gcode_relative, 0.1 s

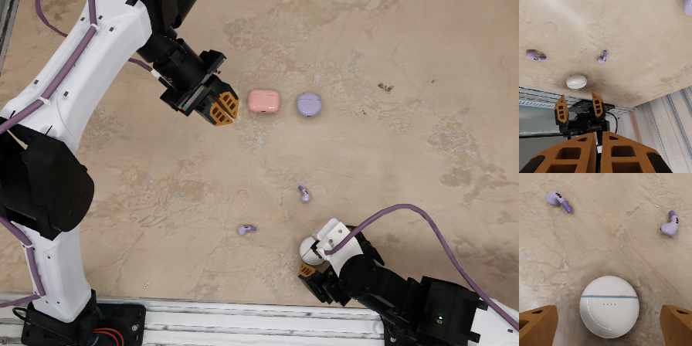R 130 -92 47, 48 51 -72, 74 -68 1, 65. L 315 71 181, -32 -59 -74, 77 -62 16, 0. Camera 18 16 802, 31 0 -95, 4 -100 1

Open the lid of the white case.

T1 G91 G1 X3.7 Y5.1 Z-2.1 A0.8 B-0.1 C-0.3 S65.8
